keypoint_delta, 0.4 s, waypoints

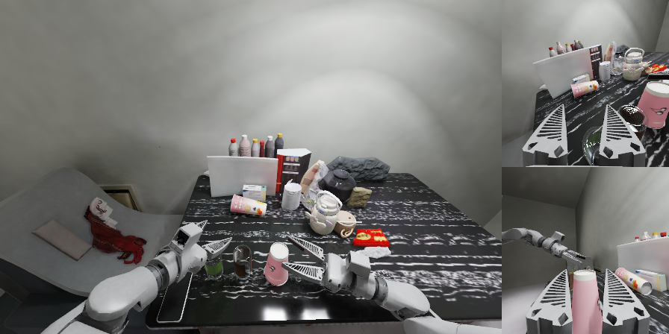R 123 538 343, -93 -14 35, 35 3 94, 86. L -115 524 406, 37 45 81, 84 20 -50, 95. Base. Camera 676, 0 54 84, 100 0 0

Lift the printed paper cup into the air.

R522473483506473561558506549 L521503604502557422552512498 B500500500
